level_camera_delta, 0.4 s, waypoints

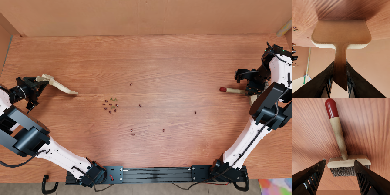R 511 832 370, 4 99 -10, 38 8 92, 69. L -453 748 368, 48 51 71, -84 3 55, 26. Camera 897, 0 93 36, 100 0 0

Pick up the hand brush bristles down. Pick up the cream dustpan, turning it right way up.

R502484504505500498501 L494496494492497506474
